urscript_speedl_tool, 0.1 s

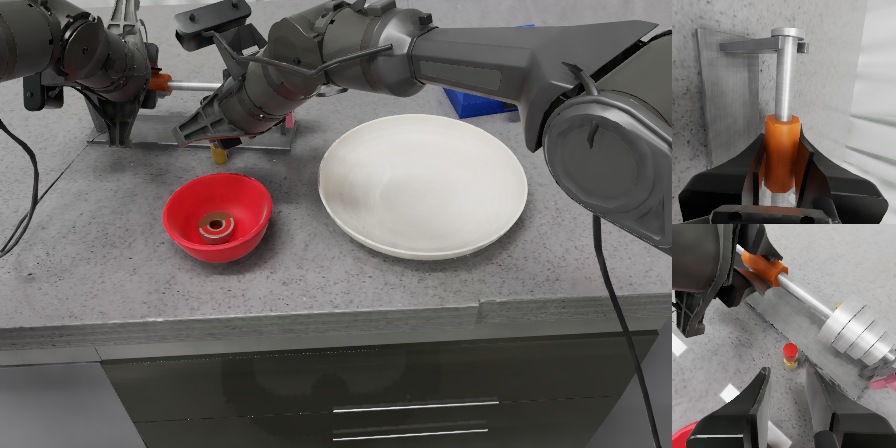R -128 406 543, -50 70 51, 75 6 66, 28. L -231 409 625, 3 70 71, 7 -71 70, 24. Camera 480, -2 72 69, 100 2 0

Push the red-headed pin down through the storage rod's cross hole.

speedl(in_tool([0.002, 0.004, 0.000, 0.00, 0.00, 0.00]), a=5) # right
rq_move(184) # right
speedl(in_tool([0.000, 0.000, 0.000, 0.00, 0.00, 0.00]), a=5) # left
rq_move(255) # left
